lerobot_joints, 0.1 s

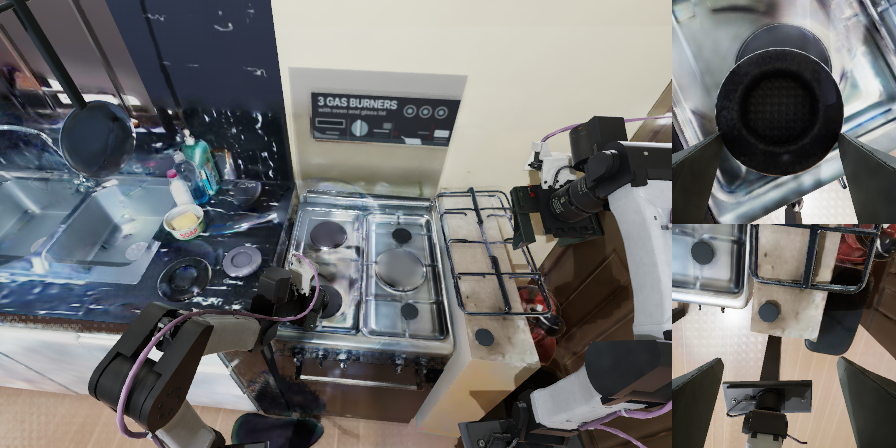R joints -11 86 109 -88 -4 -9, 274 -353 306, 43 0 -90, -1 -100 -1, 87. L joints -28 95 35 23 5 5, 336 120 28, 65 -45 -61, -57 -82 -1, 86. Camera -114 51 821, 67 -3 -74, -8 -100 -3
{"right_j1.pos": -10.8, "right_j2.pos": 86.4, "right_j3.pos": 109.3, "right_j4.pos": -87.9, "right_j5.pos": -4.5, "right_j6.pos": -8.7, "right_grip.pos": 100, "left_j1.pos": -27.6, "left_j2.pos": 95.3, "left_j3.pos": 34.5, "left_j4.pos": 22.6, "left_j5.pos": 5.5, "left_j6.pos": 5.0, "left_grip.pos": 99}

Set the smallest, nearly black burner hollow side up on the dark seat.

{"right_j1.pos": -10.8, "right_j2.pos": 86.4, "right_j3.pos": 109.3, "right_j4.pos": -87.9, "right_j5.pos": -4.5, "right_j6.pos": -8.7, "right_grip.pos": 100, "left_j1.pos": -29.8, "left_j2.pos": 102.5, "left_j3.pos": 36.0, "left_j4.pos": 30.5, "left_j5.pos": -0.4, "left_j6.pos": 1.3, "left_grip.pos": 52}
